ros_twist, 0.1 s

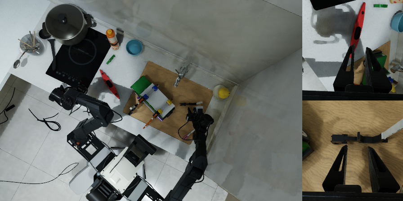R 538 -84 62, 48 61 -63, 68 -71 -18, 30. L 184 463 213, 53 24 -81, 84 -2 54, 15. Camera 237 8 1458, 12 10 -99, 65 -76 1

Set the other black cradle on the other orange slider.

right_twist: {linear: {x: 0.042, y: 0.036, z: -0.045}, angular: {x: 0.00, y: 0.12, z: 0.01}}
right_gripper: {position: 0.022}
left_twist: {linear: {x: 0.000, y: 0.000, z: 0.000}, angular: {x: 0.00, y: 0.00, z: 0.00}}
left_gripper: {position: 0.015}
